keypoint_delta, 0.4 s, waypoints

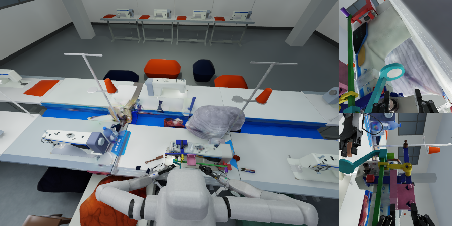R 227 983 291, -85 1 52, -1 -100 1, 25. L 22 1139 347, 91 0 42, -21 87 45, 40. Camera 1210, 0 77 64, 100 1 0

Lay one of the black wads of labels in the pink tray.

R503485498500505500500496500 L500500500499504502501496498
